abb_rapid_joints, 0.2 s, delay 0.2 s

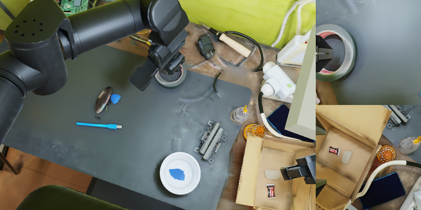R joints -78 -74 82 -115 -114 82 -31, 312 -323 179, 0 1 -100, 61 -79 0, 69. L joints -71 12 -85 -48 -67 -64 -40, 491 69 53, 9 -3 -100, 35 94 0, 3. Camera 157 -23 873, 25 10 -96, 36 -93 0
T_ROB_R: MoveAbsJ [-77.7,-73.8,82.4,-115.1,-114.0,82.4,-31.4], vmax, fine, tool0;
T_ROB_R: g_MoveTo 69.3;
T_ROB_L: MoveAbsJ [-71.0,11.8,-85.1,-47.9,-67.2,-64.1,-39.9], vmax, fine, tool0;
T_ROB_L: g_MoveTo 3.4;

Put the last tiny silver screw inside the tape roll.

T_ROB_R: g_MoveTo 70.3;
T_ROB_L: MoveAbsJ [-71.0,10.8,-85.0,-46.5,-67.5,-63.7,-39.6], vmax, fine, tool0;
T_ROB_L: g_MoveTo 0.0;
